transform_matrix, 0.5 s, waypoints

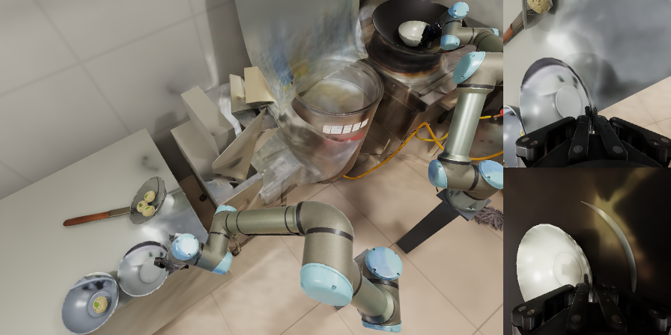R 741 -816 129, 45 -26 -85, -68 51 -52, 5. L 448 957 54, 28 40 -87, -49 -72 -49, 5. Camera 1 745 1122, 50 -24 -83, -55 -83 -9
right matrix: -0.573 -0.683 0.452 0.741 -0.818 0.514 -0.259 -0.816 -0.056 -0.518 -0.854 0.129; gripper: 0.005
left matrix: 0.825 -0.493 0.277 0.448 -0.565 -0.720 0.402 0.957 0.001 -0.488 -0.873 0.054; gripper: 0.005

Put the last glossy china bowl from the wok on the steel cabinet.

right matrix: -0.583 -0.710 0.394 0.697 -0.812 0.514 -0.275 -0.785 -0.007 -0.481 -0.877 0.269; gripper: 0.000
left matrix: 0.825 -0.493 0.276 0.448 -0.565 -0.721 0.402 0.957 0.001 -0.488 -0.873 0.054; gripper: 0.000
